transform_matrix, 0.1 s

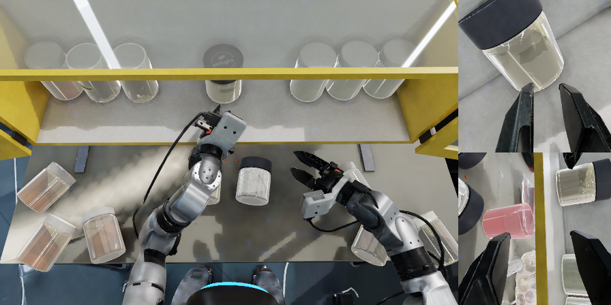R 346 -121 206, 62 75 -24, 34 2 94, 47. L 442 43 237, 97 -15 -20, -23 -86 -45, 19. Camera 90 7 805, 41 3 -91, 6 -100 0
right matrix: -0.707 0.341 0.620 0.346 0.665 0.023 0.746 -0.121 0.240 0.940 -0.243 0.206; gripper: 0.047
left matrix: 0.101 -0.228 0.968 0.442 -0.483 -0.862 -0.153 0.043 0.870 -0.452 -0.197 0.237; gripper: 0.019

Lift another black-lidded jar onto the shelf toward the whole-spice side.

right matrix: -0.637 0.499 0.588 0.347 0.683 0.012 0.730 -0.116 0.357 0.867 -0.348 0.187; gripper: 0.048
left matrix: 0.079 -0.419 0.905 0.428 -0.565 -0.767 -0.305 0.031 0.822 -0.487 -0.297 0.234; gripper: 0.018
